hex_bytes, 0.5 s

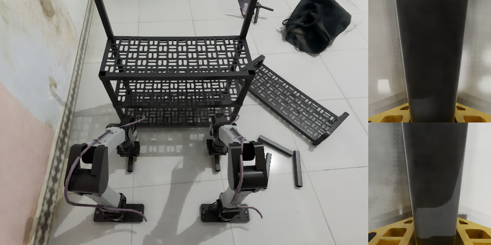R 166 927 383, 1 100 1, 100 -1 2, 22. L -234 927 375, -1 100 3, 100 1 2, 22. Camera 940, 1 86 51, 100 -2 0

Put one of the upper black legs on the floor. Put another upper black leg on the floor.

8027FF7FD800801800CCD7F47F181180A816803CE4
